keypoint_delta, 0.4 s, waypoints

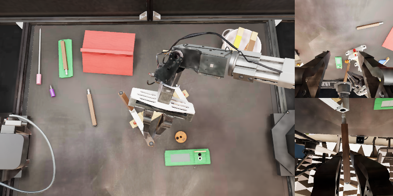R 0 551 20, -29 65 -70, 96 17 -23, 11. L -252 444 -8, 30 95 0, -1 0 100, 49. Camera 705, -1 98 20, 100 1 0

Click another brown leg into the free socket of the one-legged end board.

R498505503512502496491498501 L500500500500500505500500496
